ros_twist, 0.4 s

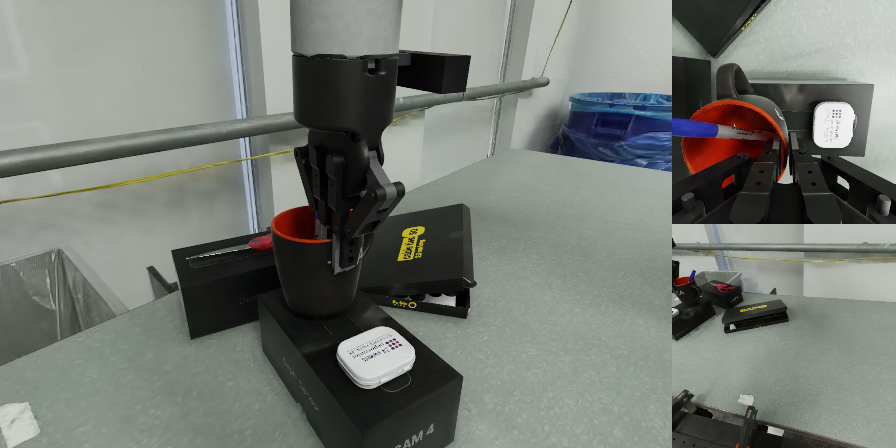R 550 320 163, 5 -1 -100, -96 28 -5, 6. Camera 345 553 322, 61 -68 -41, -75 -67 -1

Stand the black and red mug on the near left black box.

twist: {linear: {x: 0.000, y: 0.002, z: 0.009}, angular: {x: 0.01, y: 0.01, z: 0.00}}
gripper: {position: 0.024}
